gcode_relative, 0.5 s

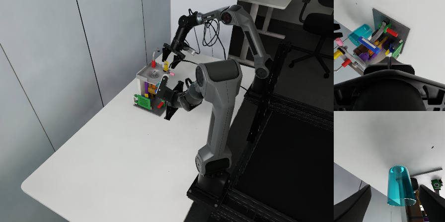R 477 -248 112, 18 46 -87, -92 39 2, 76. L 300 67 156, 66 -43 -61, -5 79 -61, 0. Camera -106 758 851, 37 -63 -69, -86 -51 0

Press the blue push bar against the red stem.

T1 G91 G1 X0.3 Y0.2 Z0.1 A0.0 B0.0 C0.0 S75.2
T2 G91 G1 X8.3 Y-57.3 Z-29.1 A-6.0 B-4.1 C3.2 S0.0
